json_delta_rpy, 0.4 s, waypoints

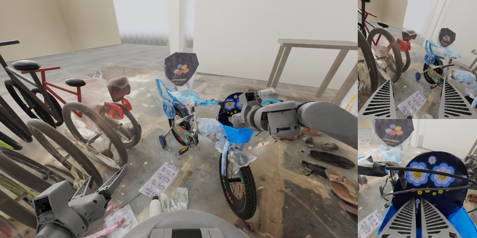R 626 -239 609, 83 0 -55, 8 -99 12, 10. L 345 263 569, 95 1 -33, 12 -94 32, 119. Base. Camera 40 25 997, 83 0 -56, -1 -100 0

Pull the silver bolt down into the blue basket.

{"right": {"position": {"x": -2.0, "y": -0.5, "z": 0.9}, "rotation": {"roll": -0.2, "pitch": -0.1, "yaw": 0.1}, "grip": 0.05}, "left": {"position": {"x": -0.1, "y": 0.0, "z": 0.1}}}
